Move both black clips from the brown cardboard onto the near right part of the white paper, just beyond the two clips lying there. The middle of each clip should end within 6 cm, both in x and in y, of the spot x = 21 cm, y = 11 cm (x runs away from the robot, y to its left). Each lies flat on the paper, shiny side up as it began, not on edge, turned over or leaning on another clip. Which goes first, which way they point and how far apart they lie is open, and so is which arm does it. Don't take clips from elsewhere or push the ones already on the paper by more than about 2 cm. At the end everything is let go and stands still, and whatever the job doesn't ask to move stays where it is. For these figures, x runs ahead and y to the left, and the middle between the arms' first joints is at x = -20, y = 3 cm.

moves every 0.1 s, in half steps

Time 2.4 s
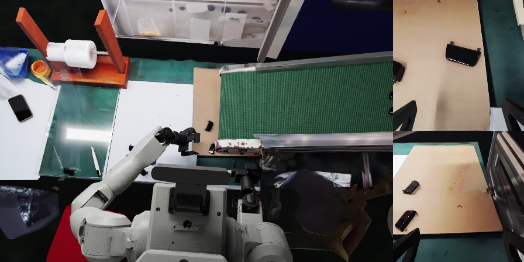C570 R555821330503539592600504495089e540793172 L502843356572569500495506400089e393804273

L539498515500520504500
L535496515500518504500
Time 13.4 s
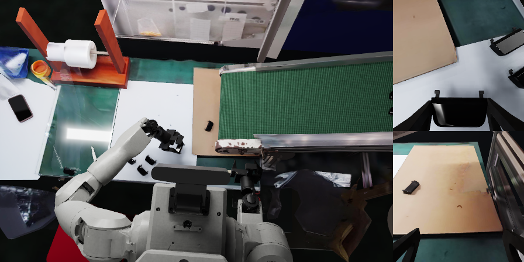C570 R555821330503539592600504495089e540793172 L479845351562574475463500407056e379794280

L463516495
L474518498
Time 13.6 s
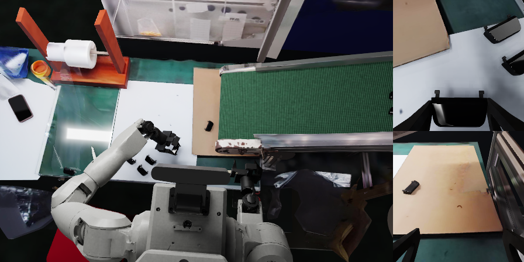C570 R555821330503539592600504495089e540793172 L475847351561575475463499407056e377793278

L484520501
L490520501
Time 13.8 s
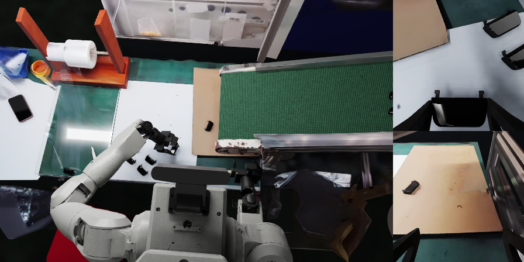C570 R555821330503539592600504495089e540793172 L473848351562575475463499407056e376793278

L490520499
L492516499
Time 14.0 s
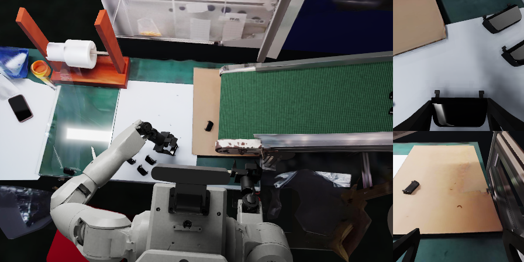C570 R555821330503539592600504495089e540793172 L473850351562575475463499407056e376793277

L496510500
L498512502
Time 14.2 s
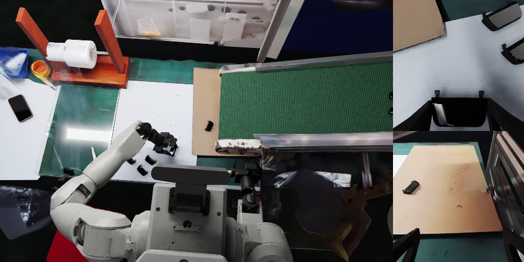C570 R555821330503539592600504495089e540793172 L472851350562574475463499407056e376793277

L500514502
L500516502
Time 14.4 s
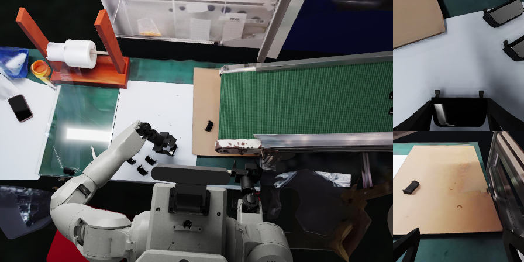C570 R555821330503539592600504495089e540793172 L471852351562574475463499407056e376793277

L500512502
L504506502502500498534
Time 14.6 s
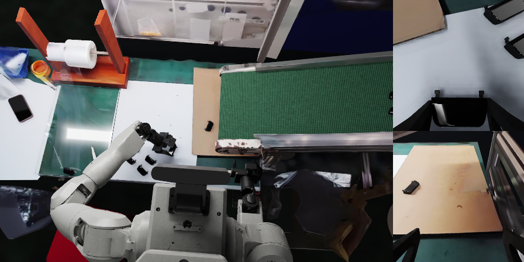C570 R555821330503539592600504495089e540793172 L471853351562574475464499407061e376793277

L504504502502500498534
L504502500502500500524
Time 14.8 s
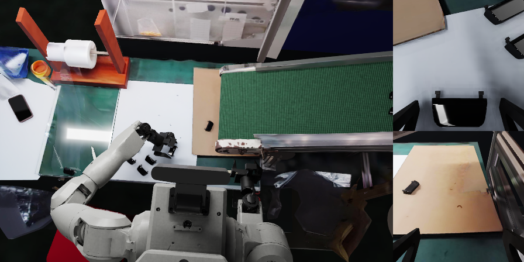C570 R555821330503539592600504495089e540793172 L471853351562574475463499407084e377793277

L504502500502500500506
hold
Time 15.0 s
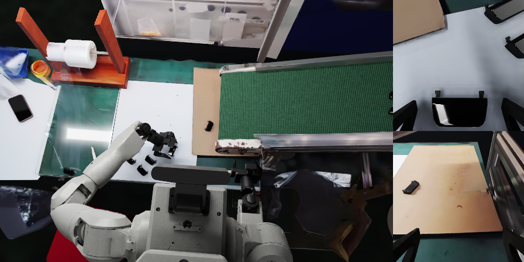C570 R555821330503539592600504495089e540793172 L471853351562574475464499407088e377793277

hold
hold
